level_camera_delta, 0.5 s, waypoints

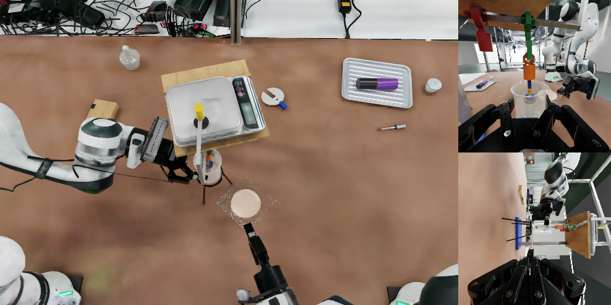R 46 889 181, -37 0 93, -1 -100 0, 2. L -62 825 340, 96 13 -26, -26 0 -97, 68. Camera 1023, -1 91 42, 100 1 0

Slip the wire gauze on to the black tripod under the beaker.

R490501509501500500498 L500500500500500500459
